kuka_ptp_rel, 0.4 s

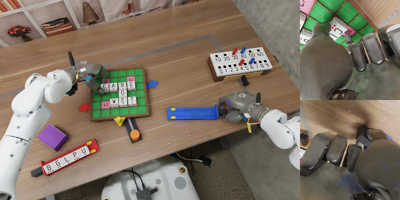R joints -107 -48 21 -126 -40 -14 23, 368 -375 21, 1 0 -100, -93 36 -1, 16, tips -58 -150 228, -57 -175 229, -30 -138 133, -6 -138 135, 8 -150 123. L joints 12 29 52 -71 37 -11 -31, 631 46 59, -13 -6 -99, 96 -25 -11, 39, tips -67 141 221, -67 191 222, -35 150 122, -17 156 123, 5 158 114. Camera 173 11 783, 41 -15 -90, -35 -94 0

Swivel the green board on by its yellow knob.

R: PTP_REL {A1 -0.77, A2 -0.01, A3 2.14, A4 -1.89, A5 0.63, A6 -0.40, A7 1.96}
R: GRIP(34.5)
R: SET_thumb({thumb_x -5.1, thumb_y 7.8, thumb_z 2.5})
R: SET_index({index_x -2.9, index_y -8.0, index_z 2.3})
L: PTP_REL {A1 -0.85, A2 1.99, A3 -2.08, A4 -5.75, A5 -1.95, A6 2.14, A7 -5.16}
L: GRIP(41.9)
